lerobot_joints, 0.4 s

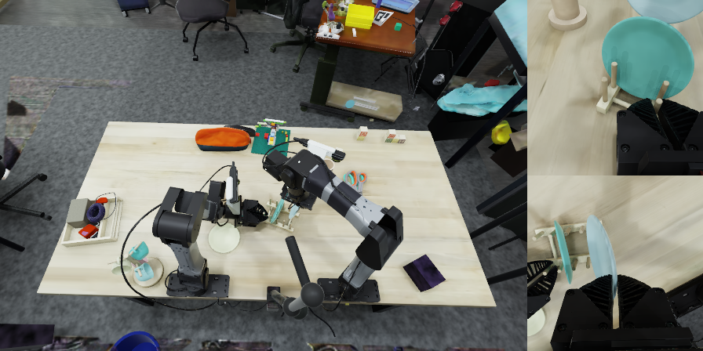R joints 46 95 93 -90 15 73, 230 -80 189, 16 -20 -97, -45 -88 11, 5. L joints -9 98 27 13 66 56, 247 36 51, 8 -94 -34, -100 -9 0, 7. Camera -176 46 1004, 53 0 -85, 3 -100 2
{"right_j1.pos": 46.1, "right_j2.pos": 94.7, "right_j3.pos": 92.6, "right_j4.pos": -90.0, "right_j5.pos": 15.3, "right_j6.pos": 73.0, "right_grip.pos": 5, "left_j1.pos": -8.9, "left_j2.pos": 98.3, "left_j3.pos": 27.4, "left_j4.pos": 13.2, "left_j5.pos": 65.9, "left_j6.pos": 55.6, "left_grip.pos": 7}

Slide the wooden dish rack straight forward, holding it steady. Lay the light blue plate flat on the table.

{"right_j1.pos": 31.0, "right_j2.pos": 73.3, "right_j3.pos": 71.3, "right_j4.pos": -78.7, "right_j5.pos": 3.9, "right_j6.pos": 52.1, "right_grip.pos": 0, "left_j1.pos": -8.4, "left_j2.pos": 98.8, "left_j3.pos": 27.1, "left_j4.pos": 12.8, "left_j5.pos": 63.8, "left_j6.pos": 55.7, "left_grip.pos": 0}
